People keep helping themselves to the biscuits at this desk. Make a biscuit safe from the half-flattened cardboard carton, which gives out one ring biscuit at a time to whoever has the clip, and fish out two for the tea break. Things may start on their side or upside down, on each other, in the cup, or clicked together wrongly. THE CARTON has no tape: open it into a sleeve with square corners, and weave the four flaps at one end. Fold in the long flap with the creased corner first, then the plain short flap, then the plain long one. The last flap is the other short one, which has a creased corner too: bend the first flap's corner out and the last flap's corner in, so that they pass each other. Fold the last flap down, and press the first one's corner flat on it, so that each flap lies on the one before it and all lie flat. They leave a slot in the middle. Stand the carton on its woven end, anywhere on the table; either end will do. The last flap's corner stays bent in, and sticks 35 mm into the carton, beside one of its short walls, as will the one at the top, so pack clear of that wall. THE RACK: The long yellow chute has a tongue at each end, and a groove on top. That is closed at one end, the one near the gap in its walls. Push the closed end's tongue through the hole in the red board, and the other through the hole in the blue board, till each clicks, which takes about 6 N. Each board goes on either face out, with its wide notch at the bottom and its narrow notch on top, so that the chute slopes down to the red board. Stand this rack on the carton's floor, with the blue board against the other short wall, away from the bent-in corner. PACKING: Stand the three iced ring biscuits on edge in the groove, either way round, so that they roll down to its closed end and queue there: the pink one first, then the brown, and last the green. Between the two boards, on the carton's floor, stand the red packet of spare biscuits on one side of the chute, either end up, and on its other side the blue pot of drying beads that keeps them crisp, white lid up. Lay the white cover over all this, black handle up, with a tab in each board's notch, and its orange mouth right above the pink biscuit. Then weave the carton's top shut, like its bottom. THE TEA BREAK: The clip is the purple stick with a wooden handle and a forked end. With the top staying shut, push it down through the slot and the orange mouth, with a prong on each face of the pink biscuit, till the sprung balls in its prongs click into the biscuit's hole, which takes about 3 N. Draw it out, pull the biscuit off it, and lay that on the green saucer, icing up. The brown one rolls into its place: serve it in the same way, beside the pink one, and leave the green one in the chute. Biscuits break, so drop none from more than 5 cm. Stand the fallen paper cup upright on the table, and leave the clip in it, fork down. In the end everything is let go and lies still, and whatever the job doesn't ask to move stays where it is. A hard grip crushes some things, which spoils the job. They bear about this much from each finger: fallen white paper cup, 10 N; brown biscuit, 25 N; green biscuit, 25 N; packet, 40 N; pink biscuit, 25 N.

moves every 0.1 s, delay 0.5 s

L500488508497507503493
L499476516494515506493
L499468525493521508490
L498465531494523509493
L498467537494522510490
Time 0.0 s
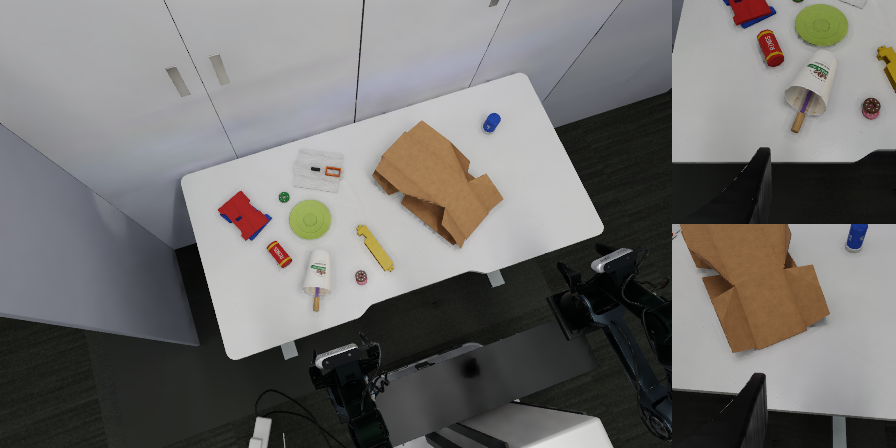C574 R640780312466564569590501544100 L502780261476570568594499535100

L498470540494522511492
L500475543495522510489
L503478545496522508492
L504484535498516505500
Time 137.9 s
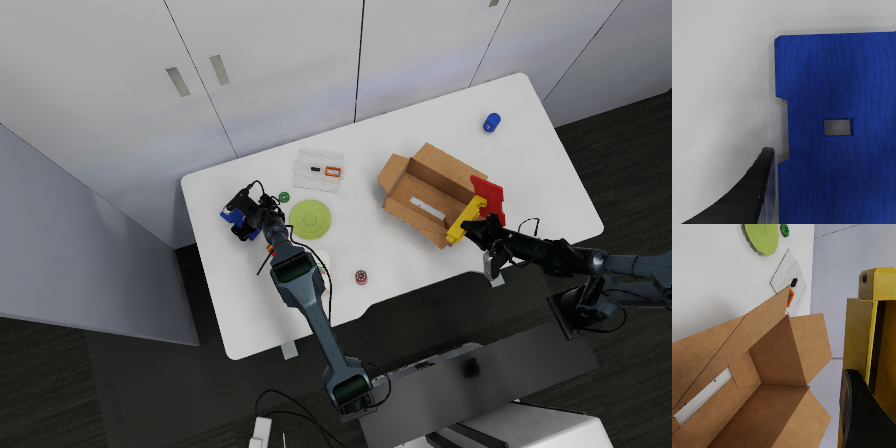C574 R578793332425549544472416547017 L435853357461586532563500578096

L493506504
L495504503
L495503503
L495503503
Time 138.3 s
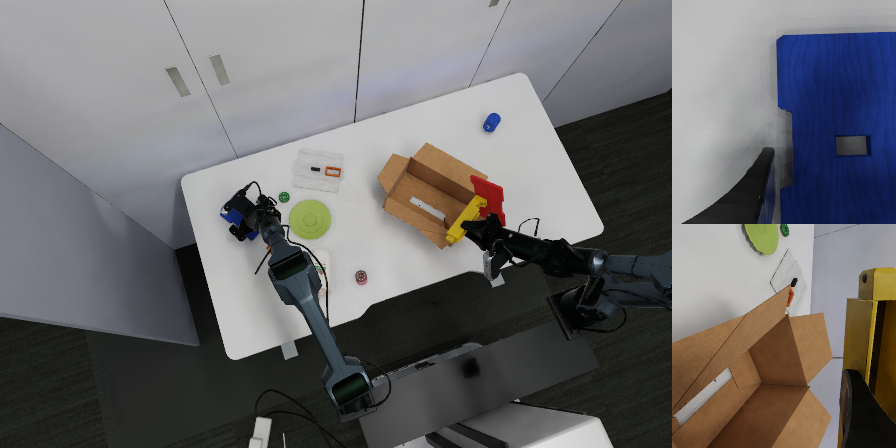C574 R578793332425549544473416547017 L432859358461586531563500578096

L494505503
L494505503
L496502502
L497500501
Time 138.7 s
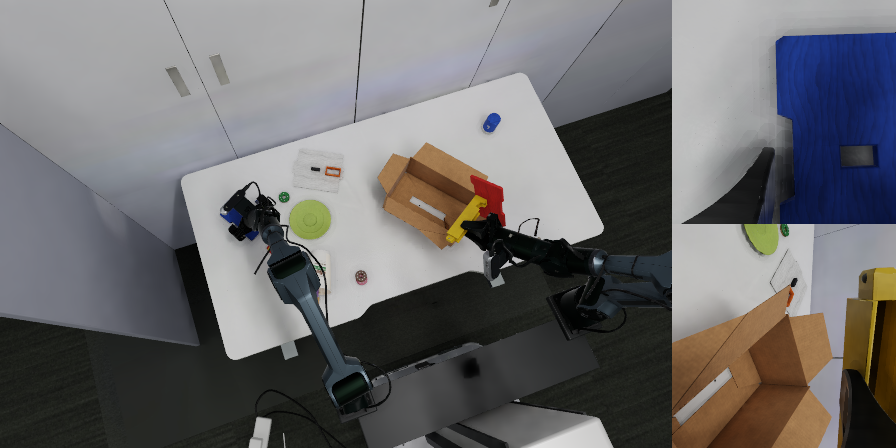C574 R578793332425549544473416547017 L431861359461587531563500578096

L498501500500499500460
L498501500500499500460
L498501500500499500460
L499501499500499500460
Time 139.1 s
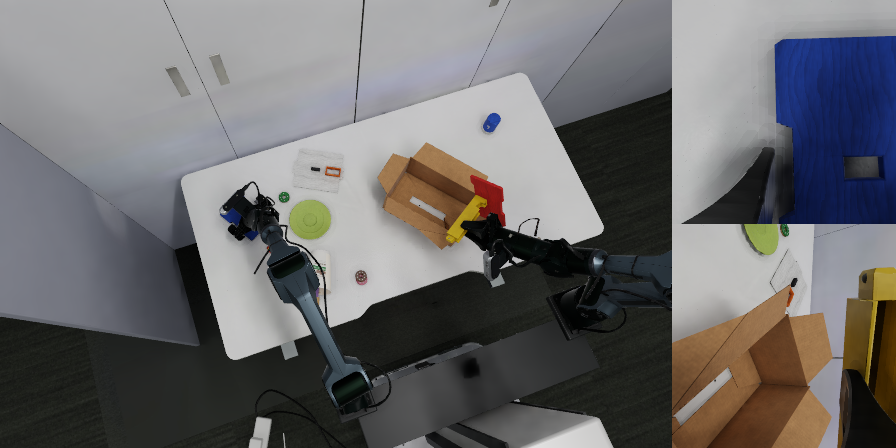C574 R578793332425549544473416547017 L430863360461586532563500578096

L499501499500499500460
L499501499500499500460
hold
hold
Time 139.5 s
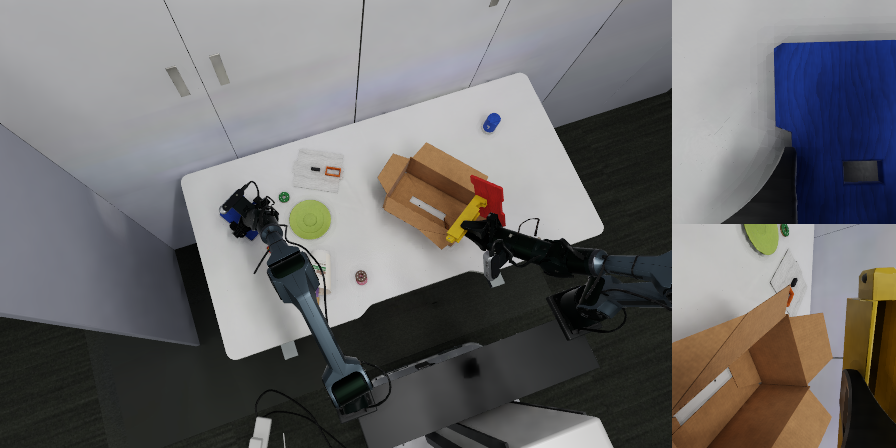C574 R578793332425549544473416547017 L430863360460586532563500578076

hold
hold
L502485500
L504469500501499499490
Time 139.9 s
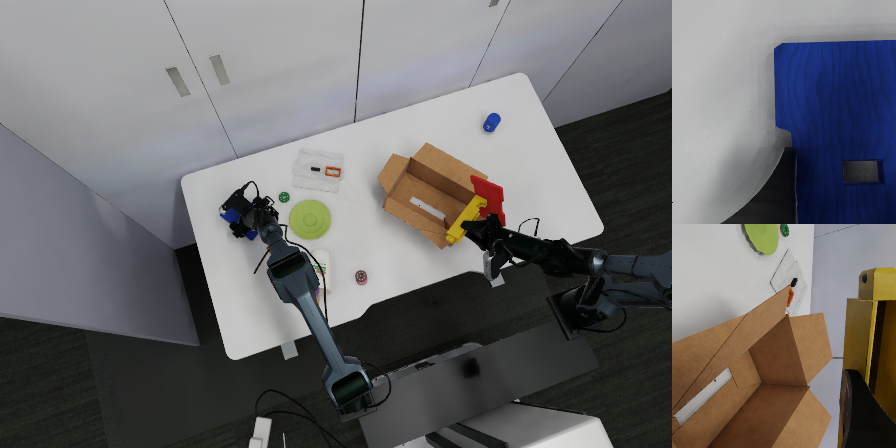C574 R578793332425549544473416547017 L430863360460586532562500578076

L511463499502494495490
L517458503505490492490
L523461503506485489490
L530467501506483487490
L535470500505482485490
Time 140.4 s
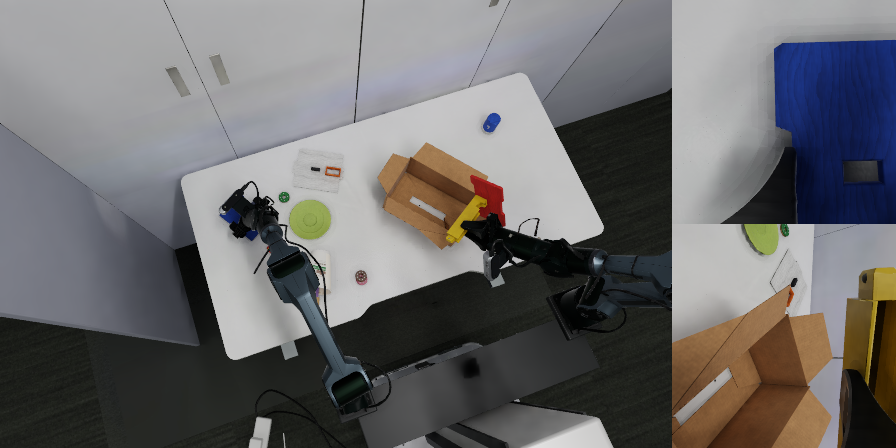C574 R578793332425549544473416547017 L430862360460587531562500579076

L536471499505482485490
L538470498505482484490
L539470498505482484490
L541469498505482483490
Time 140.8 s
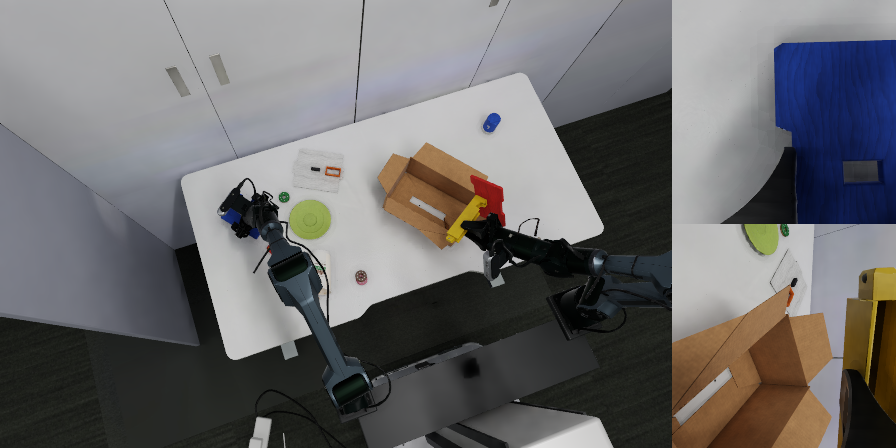C574 R578793332425549544473416547017 L434852358464589528550493586076

L543469498504482483490
L531476500504488488490
L531477499503489488490
L534476497503488487490
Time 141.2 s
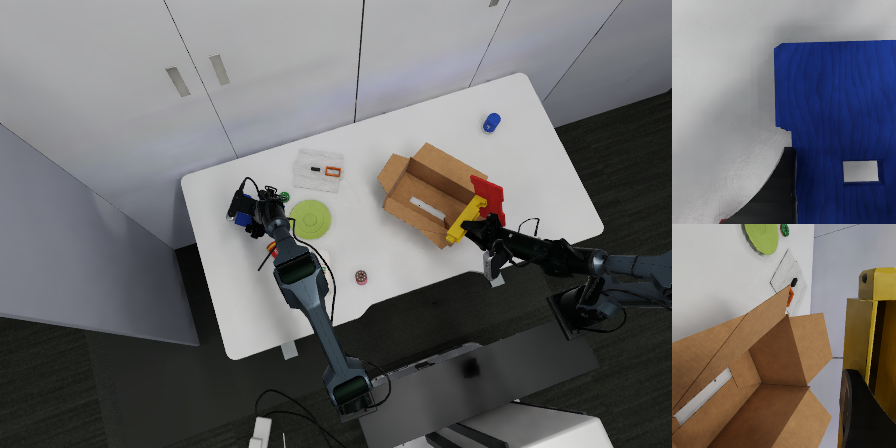C574 R578793332425549544473416547017 L446845356475594524525482595076

L530478498502490489490
L533476498502490488490
L537474497502489487490
L532477498502491489490
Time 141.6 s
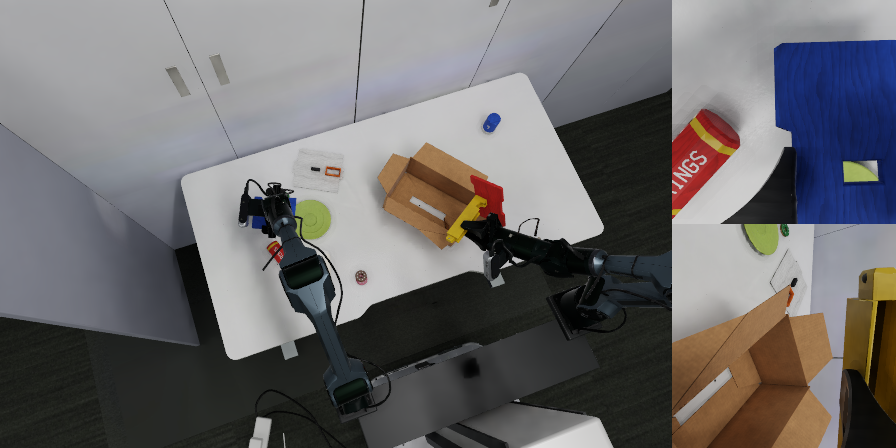C574 R578793332425549544473416547017 L456838355485596523505477597076

L535475498502491488490
L538474496502490486490
L534476496502491487490
L540472495501490485490
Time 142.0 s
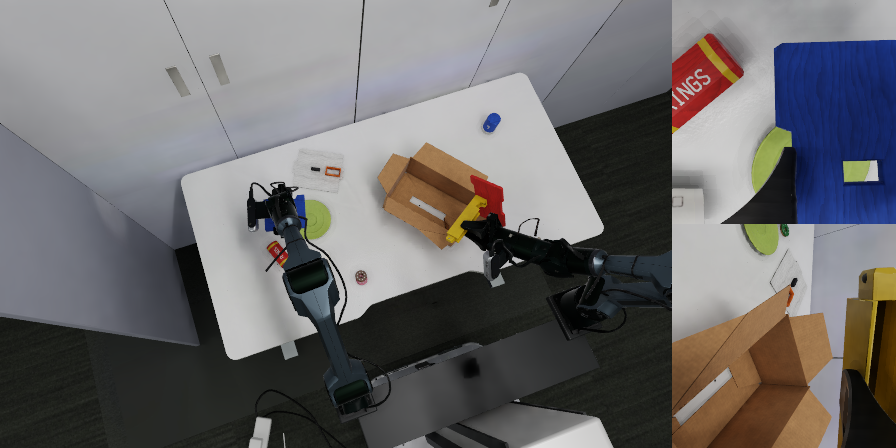C574 R578793332425549544473416547017 L464834353494597522491477597076

L545469493500489483490
L552465491499487480490
L556462490499487479490
L556460489499488478490
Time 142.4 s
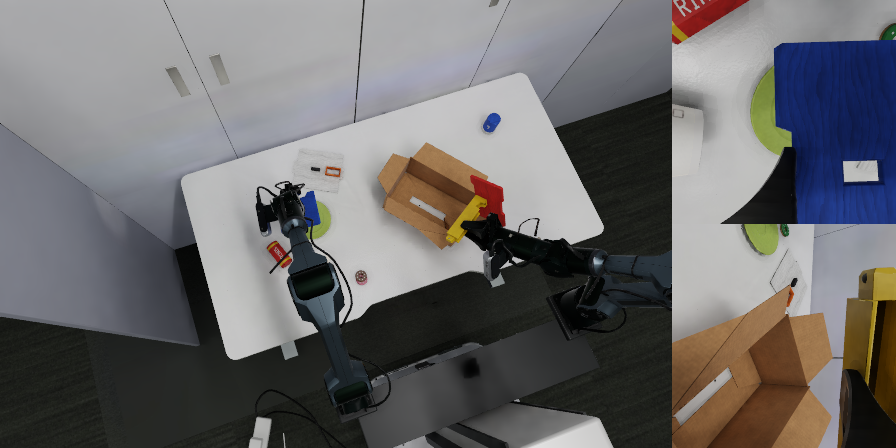C574 R578793332425549544473416547017 L474828352504597523476479595076

L556459487499489478490
L556458486498489477490
L556457486498490477490
L556455485497491476490
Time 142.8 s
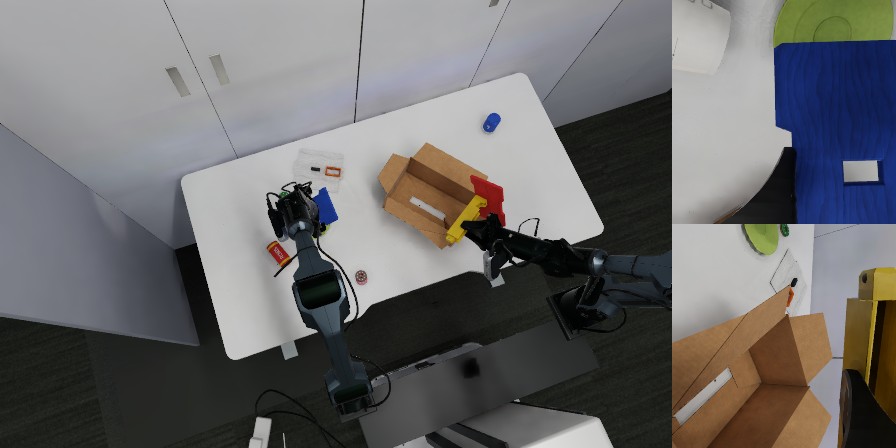C574 R578793332425549544473416547017 L489819349521595523457488590076

L556454483497491476490
L553461483497493477490
L550468484497495479490
L542476487498496482490
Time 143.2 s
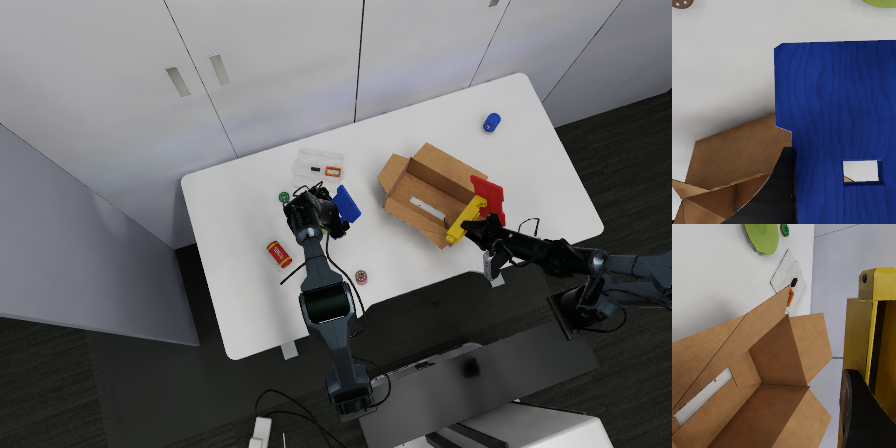C574 R578793332425549544473416547017 L504808345537590524445500584076

L543483488498496482490
L545489488498496481490
L541492489499496484490
L538498490500494485490
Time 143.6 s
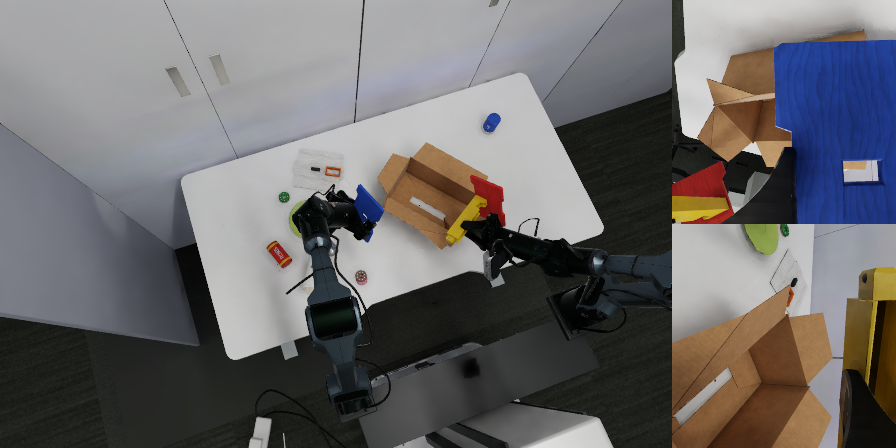C574 R578793332425549544473416547017 L520797340555579526439518577076

L535502492500493487490
L532504492500493488490
L523501496501494491490
L517502496500494493490
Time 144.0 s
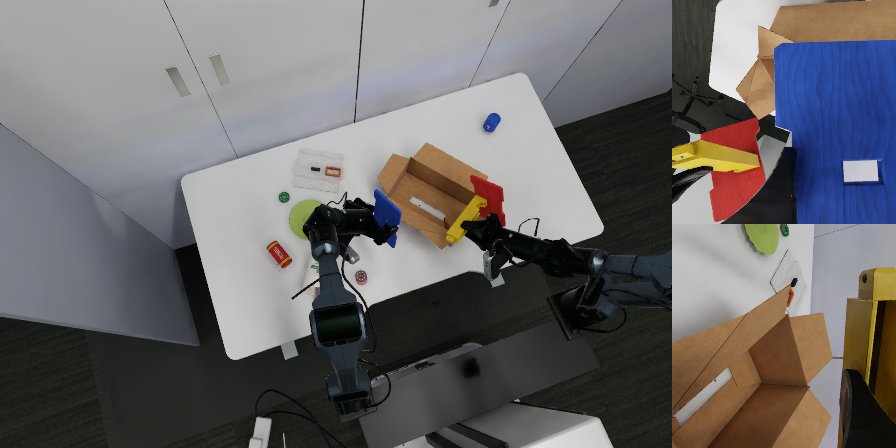C574 R578793332425549544473416547017 L533794336568569524440534572076

L513503496500494495490
L512504494499494495490
L511503495499495496490
L510501496500496497490
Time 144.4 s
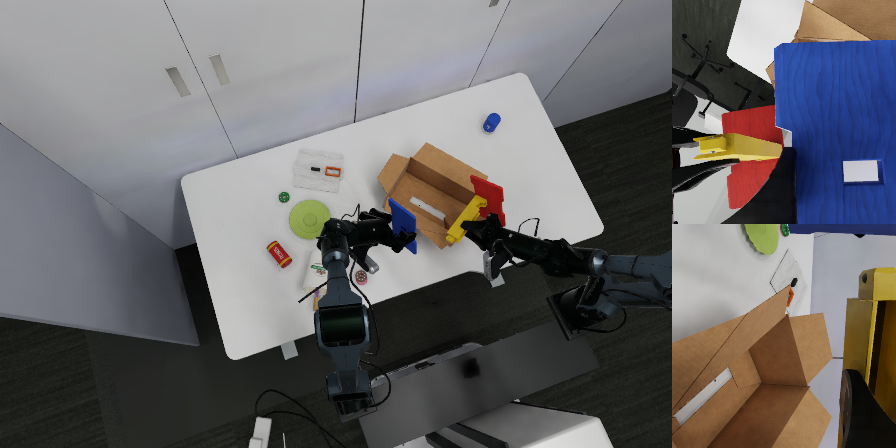C574 R578793332425549544473416547017 L543797332576560527441545567076

L509500497500496497490
L509501496500497497490
L508501496500497497490
L508501497500497498490
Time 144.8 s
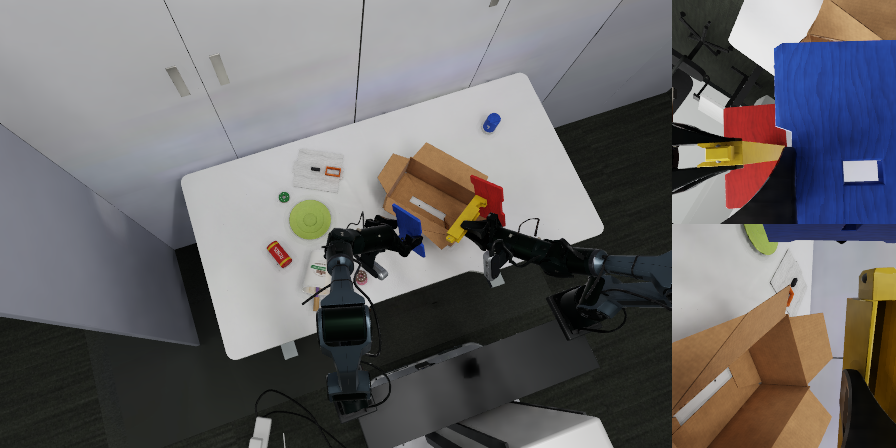C574 R578793332425549544473416547017 L547800330577556530439550562076

L506500498
L504498499
L503497499
L503497500
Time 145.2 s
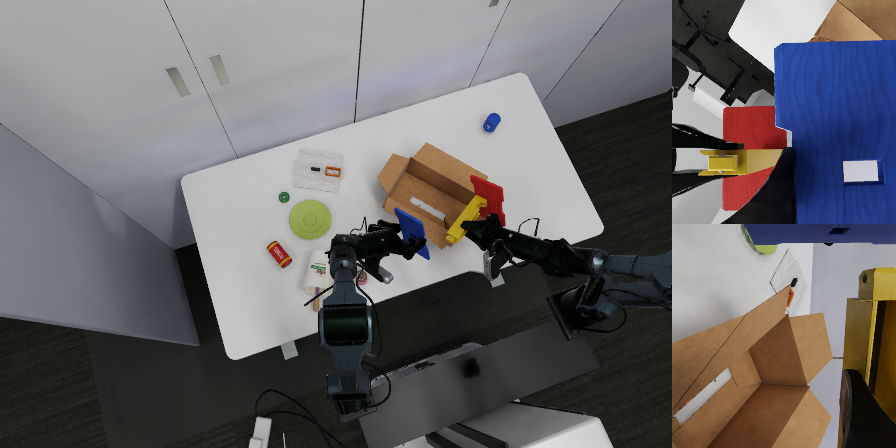C574 R578793332425549544473416547017 L549801329577555532438553558076

L503497500
L503497500
L502497500
L501497500
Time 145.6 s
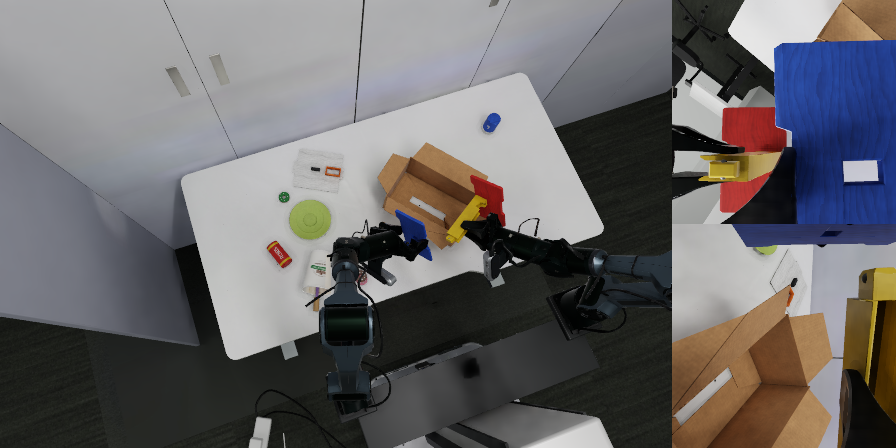C574 R578793332425549544473416547017 L550802328577554533438554556076

L501497500
L500498500
hold
hold
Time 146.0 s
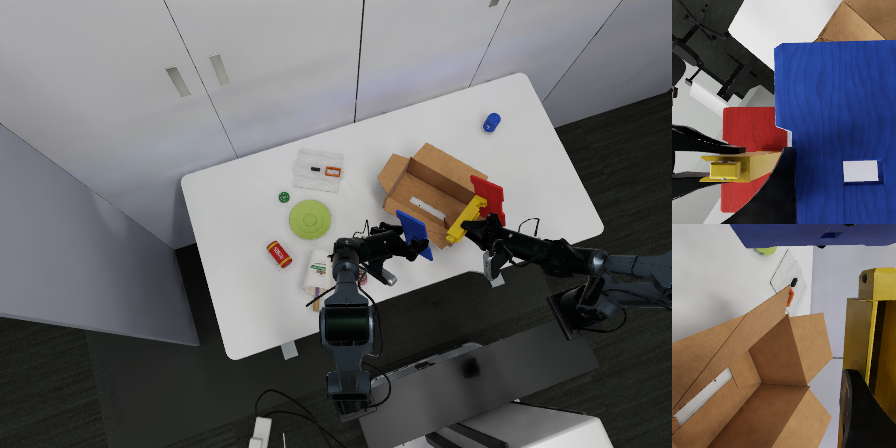C574 R578793332425549544473416547017 L551802328577554533438554556076

hold
L514490491
L528480483501500501490
L536474476
